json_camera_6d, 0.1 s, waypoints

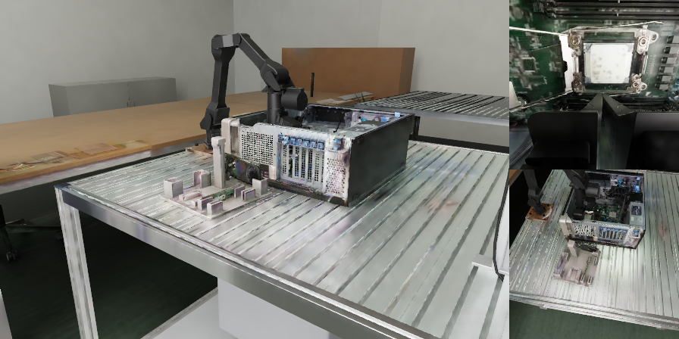R 68 -61 1258, 0 95 31, -62 25 -74, 0. Camera 373, 0 -95 -30
{"arm": {"position": [0.068, -0.061, 1.258], "rotation": [0.782, 0.193, -0.592, -0.623, 0.248, -0.742], "gripper": 0.000}}

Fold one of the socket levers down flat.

{"arm": {"position": [0.067, -0.055, 1.260], "rotation": [0.778, 0.194, -0.597, -0.628, 0.249, -0.737], "gripper": 0.000}}
